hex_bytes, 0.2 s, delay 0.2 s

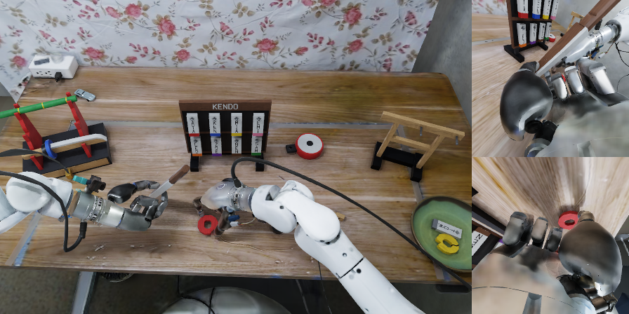R -66 849 388, -39 89 -24, 50 -2 -87, 48, tips 27 -130 248, 26 -192 248, 29 -143 144, 51 -138 138, 63 -148 117. L -182 759 437, 61 13 78, 65 47 -59, 11, tips -39 158 225, -39 180 226, -14 157 133, 6 160 130, 24 168 117. Camera 877, 0 82 57, 100 0 0

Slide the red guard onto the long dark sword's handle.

7848465CF8BF771852A8F800800800800800800800800800800800800800800800800800800800800800FFF800800800800800800800800800800800800800800800
